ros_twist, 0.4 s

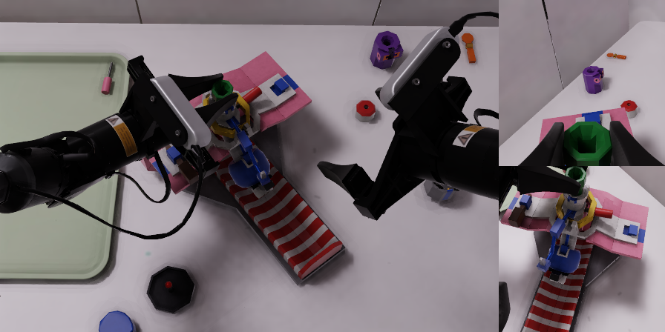R 294 -109 269, 51 57 -64, 79 -60 9, 98. L 389 45 195, 61 -76 -22, -80 -59 -15, 25. Camera -28 -8 864, 43 2 -90, 2 -100 -1

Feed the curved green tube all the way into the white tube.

right_twist: {linear: {x: 0.000, y: 0.000, z: 0.000}, angular: {x: 0.00, y: 0.00, z: 0.00}}
right_gripper: {position: 0.099}
left_twist: {linear: {x: 0.004, y: 0.003, z: -0.011}, angular: {x: -0.06, y: 0.08, z: -0.01}}
left_gripper: {position: 0.014}
